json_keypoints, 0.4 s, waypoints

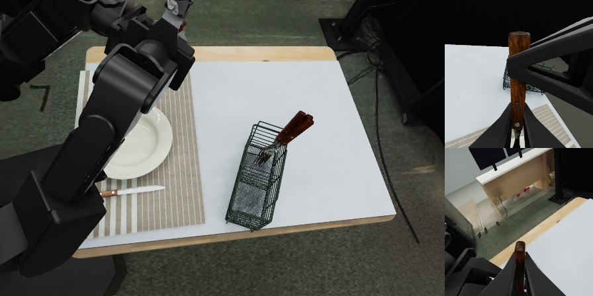R 511 21 301, 61 73 -30, 67 -68 -30, 9. L 490 24 249, 67 -68 -31, -62 -73 29, 12. Camera 403 -337 650, 26 35 -90, 92 -37 13
{"right": {"points": [437.6, -66.5, 338.0, 501.1, 31.2, 305.8, 520.4, 11.4, 297.0]}, "left": {"points": [409.6, 105.8, 286.2, 480.0, 12.7, 254.0, 499.5, 36.0, 244.9]}}

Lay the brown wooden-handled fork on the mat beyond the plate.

{"right": {"points": [437.2, -66.2, 338.1, 503.7, 28.5, 304.7, 517.1, 14.9, 298.8]}, "left": {"points": [409.6, 105.6, 286.4, 483.7, 16.6, 253.5, 496.0, 31.2, 247.6]}}
